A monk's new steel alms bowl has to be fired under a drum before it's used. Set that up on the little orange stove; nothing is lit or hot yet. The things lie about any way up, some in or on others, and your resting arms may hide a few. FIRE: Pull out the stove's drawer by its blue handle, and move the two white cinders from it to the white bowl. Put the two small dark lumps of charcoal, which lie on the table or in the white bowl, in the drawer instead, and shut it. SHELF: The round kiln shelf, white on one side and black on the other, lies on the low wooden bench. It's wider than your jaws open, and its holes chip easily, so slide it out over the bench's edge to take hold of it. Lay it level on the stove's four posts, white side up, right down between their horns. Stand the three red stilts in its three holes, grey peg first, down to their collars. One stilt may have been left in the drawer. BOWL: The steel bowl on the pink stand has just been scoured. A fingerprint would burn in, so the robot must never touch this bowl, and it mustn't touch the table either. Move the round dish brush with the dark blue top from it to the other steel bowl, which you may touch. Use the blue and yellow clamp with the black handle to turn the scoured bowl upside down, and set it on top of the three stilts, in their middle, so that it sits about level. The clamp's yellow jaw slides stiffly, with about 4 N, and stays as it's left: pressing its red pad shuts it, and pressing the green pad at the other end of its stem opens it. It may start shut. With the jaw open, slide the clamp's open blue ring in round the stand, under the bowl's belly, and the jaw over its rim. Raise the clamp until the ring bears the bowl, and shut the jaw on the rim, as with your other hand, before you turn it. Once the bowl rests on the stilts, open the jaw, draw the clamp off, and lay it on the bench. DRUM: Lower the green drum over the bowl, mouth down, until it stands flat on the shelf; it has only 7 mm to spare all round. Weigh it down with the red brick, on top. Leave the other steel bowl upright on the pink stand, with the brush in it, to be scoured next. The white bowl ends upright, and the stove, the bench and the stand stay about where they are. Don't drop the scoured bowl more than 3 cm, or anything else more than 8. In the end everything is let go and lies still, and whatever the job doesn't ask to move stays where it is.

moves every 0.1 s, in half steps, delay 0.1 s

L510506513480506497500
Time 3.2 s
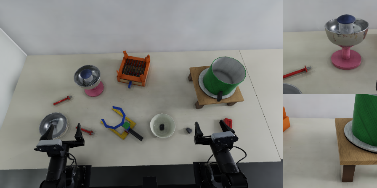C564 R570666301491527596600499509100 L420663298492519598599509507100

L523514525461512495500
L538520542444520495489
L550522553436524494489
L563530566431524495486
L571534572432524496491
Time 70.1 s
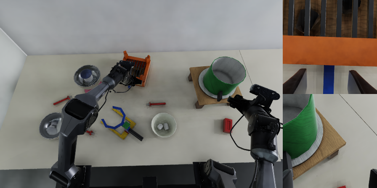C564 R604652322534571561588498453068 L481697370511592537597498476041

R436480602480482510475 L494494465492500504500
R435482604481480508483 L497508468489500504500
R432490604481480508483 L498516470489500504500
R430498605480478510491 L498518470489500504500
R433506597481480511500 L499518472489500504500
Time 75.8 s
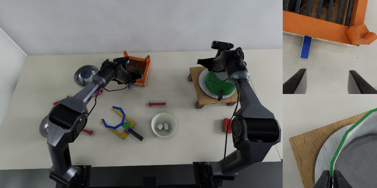C564 R583660367512587548597500475004 L486680361530590531595470495041

R429374514532526557497 L536396470478456433495
R416382514533528568497 L536396470478456433500
R408384515534528571497 L535396471478456433500
R402384516529524573497 L538392474480456434500
R399380520530524576497 L538390476481456433500
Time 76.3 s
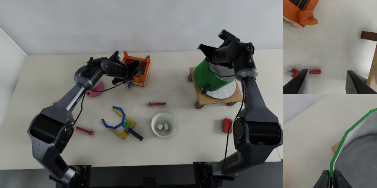C564 R571646372491581558581540457004 L496655354559573534567432531037

R396378521526522578497 L537388481481456433500
R394382519523520578497 L535388484481456433500
R394388517517518579497 L533392483482456435500
R394396517512516580497 L533398483484458439500
R398406515506516580497 L524420488488466450500
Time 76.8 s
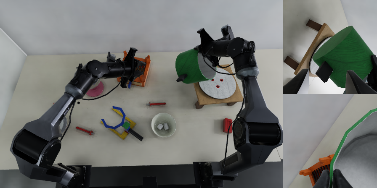C564 R556635378467567567545573449004 L503632349573549547521418553037

R402412513501516581497 L516440495489474461500
R413418509498514574497 L506468502493484477500
R424422504497512566497 L504486505497490488500
R444426497502508547497 L501496506499494494500
R458428493507504530497 L500498507
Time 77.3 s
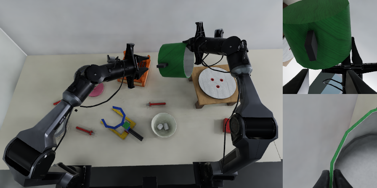C564 R544631382452556567507579439004 L506624348575540553503418558037

R467430490511500519497 L498498506
R471434488512498514497 L498498506
R473434486512498514497 L498498506
R471436488512498514497
R477440487511498511497
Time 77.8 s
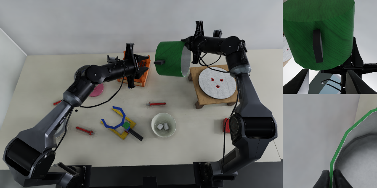C564 R542629382449553568503580440004 L506624349574539554501418558037

R483452489510498507497
R492472494
R498492499
hold
R503504500
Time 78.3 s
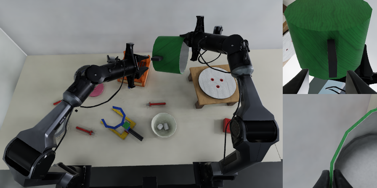C564 R540622381447548570500583444004 L506624349574539554500418558037

R502504501
R500504500
R500504500
R500504500
hold
R500504500
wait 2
L517502511496498502500
L534504521493498502500
L550510531492498504500
L556522535494498505500
L548526529495500504500
L540526523
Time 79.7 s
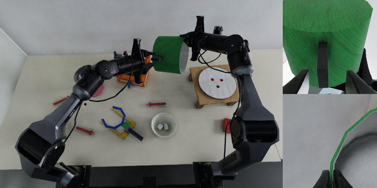C564 R540622381447548570500583444004 L514625355573542554500421561037

L529520518
L523514515
L515508509
L509506505
L506504502502500501464
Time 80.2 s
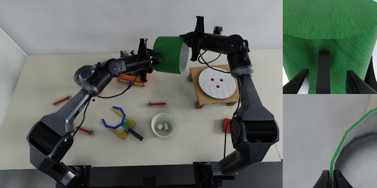C564 R540622381447548570500583444004 L517628357573542554500421561037

L506504502500500503464
L504506501500500503479
R500504497 L504502501503500502490
R500504497 L504500501505502504490
R500504497 L504502501505502504490
